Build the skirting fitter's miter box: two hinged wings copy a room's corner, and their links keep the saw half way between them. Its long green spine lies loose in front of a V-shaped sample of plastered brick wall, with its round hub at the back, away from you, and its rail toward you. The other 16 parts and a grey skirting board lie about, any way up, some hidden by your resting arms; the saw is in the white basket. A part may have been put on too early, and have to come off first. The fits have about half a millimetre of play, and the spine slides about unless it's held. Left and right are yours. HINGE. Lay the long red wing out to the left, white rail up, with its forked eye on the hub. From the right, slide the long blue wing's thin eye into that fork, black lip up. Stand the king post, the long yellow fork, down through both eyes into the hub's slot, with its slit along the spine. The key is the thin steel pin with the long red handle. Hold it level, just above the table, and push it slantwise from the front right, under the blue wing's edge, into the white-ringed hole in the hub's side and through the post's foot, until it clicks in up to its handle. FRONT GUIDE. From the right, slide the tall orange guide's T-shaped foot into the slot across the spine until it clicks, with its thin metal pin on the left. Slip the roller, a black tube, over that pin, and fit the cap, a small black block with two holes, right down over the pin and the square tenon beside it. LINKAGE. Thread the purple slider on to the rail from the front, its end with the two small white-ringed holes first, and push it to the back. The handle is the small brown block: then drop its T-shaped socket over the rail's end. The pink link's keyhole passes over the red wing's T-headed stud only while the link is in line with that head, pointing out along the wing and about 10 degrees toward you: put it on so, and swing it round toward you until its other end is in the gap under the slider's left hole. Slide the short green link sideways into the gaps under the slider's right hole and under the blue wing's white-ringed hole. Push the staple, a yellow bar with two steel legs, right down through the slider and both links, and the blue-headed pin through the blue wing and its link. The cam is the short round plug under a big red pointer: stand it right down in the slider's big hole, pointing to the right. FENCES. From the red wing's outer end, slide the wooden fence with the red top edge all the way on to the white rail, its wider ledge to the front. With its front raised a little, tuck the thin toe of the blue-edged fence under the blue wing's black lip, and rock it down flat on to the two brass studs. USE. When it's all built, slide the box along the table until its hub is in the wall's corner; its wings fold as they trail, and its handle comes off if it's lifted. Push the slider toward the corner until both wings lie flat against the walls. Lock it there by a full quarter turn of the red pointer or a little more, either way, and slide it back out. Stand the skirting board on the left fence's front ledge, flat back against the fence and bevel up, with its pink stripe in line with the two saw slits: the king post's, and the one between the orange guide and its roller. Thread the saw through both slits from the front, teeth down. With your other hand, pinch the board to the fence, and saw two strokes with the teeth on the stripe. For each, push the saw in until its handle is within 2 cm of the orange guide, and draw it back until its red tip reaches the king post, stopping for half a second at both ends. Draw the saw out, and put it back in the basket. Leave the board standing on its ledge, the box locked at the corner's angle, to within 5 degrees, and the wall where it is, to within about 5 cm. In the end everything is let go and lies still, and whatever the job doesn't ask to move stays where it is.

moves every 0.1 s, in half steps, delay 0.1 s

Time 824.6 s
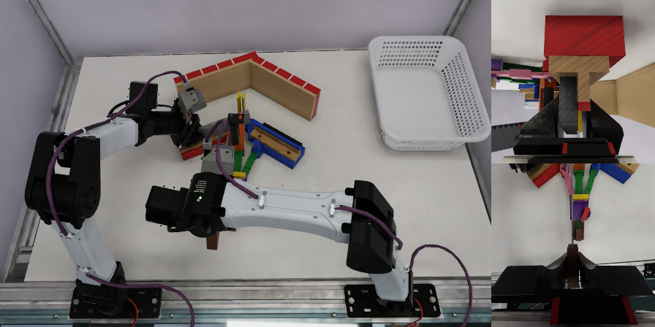C560 R479696337502578562599505490022 L468716400579550535459501591022

R531508506504500485490
R531508506504500485490
R531508506504500485490
R532508504504500485490
R529506505503500487490
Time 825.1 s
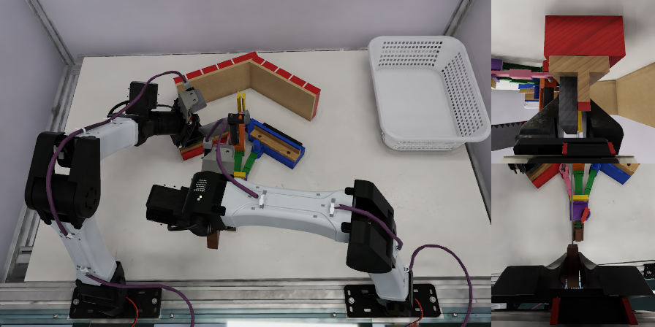C560 R479697338503578562599504490022 L468716400579550535459501591022

R522500507505500491490
R517494508505500494490
R515492507505500496490
R511490506
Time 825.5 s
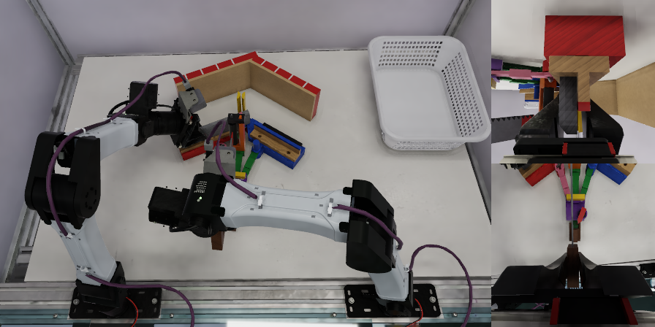C560 R481699338505578562600500491022 L468716400579550535459501591022

R506490505
R502488504
R500490503
R500494500
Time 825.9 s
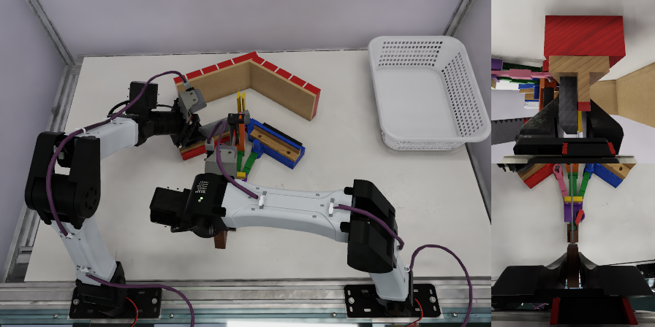C560 R483698339506577563600499491022 L468716400579550535459501591022

hold
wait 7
R498502509
R501504518
R500504523
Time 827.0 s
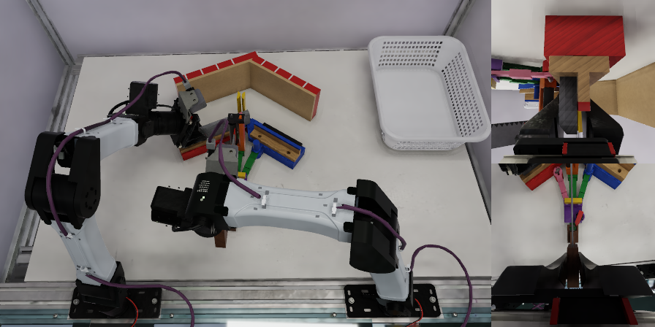C560 R483697339506577564600500491022 L468716400579550535459501591022

R500504523
R495500519
R492500517
R494498518
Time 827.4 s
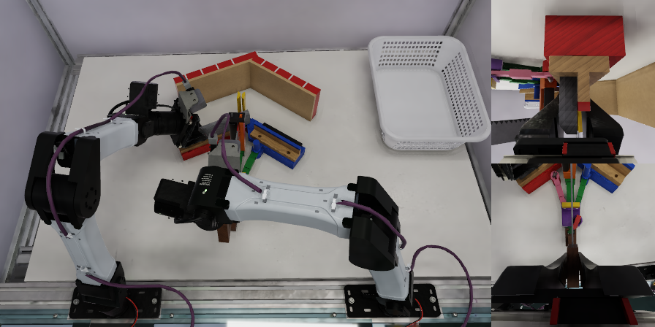C560 R484698342508577564599498490022 L468716400579550535459501591022

R494498518
R495498519
R497498520
R496498515
